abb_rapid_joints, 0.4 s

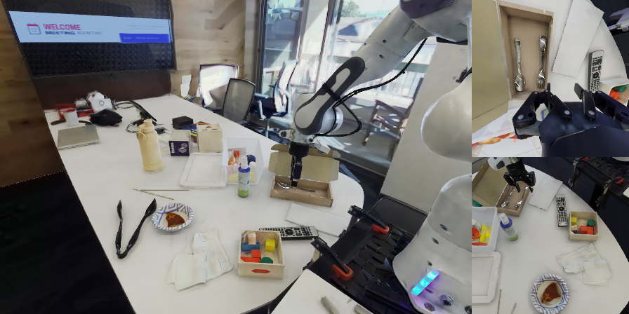R joints -56 44 29 -121 -29 147 -45, 483 -180 117, -9 15 -98, -63 76 18, 62. Camera 36 527 642, 67 -59 -46, -65 -76 2
MoveAbsJ [-55.6,43.8,29.5,-121.2,-29.3,147.2,-45.5], vmax, fine, tool0;
g_MoveTo 62.3;

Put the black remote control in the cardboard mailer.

MoveAbsJ [-34.8,30.5,15.1,-146.6,-47.4,171.0,-25.4], vmax, fine, tool0;
g_MoveTo 76.6;
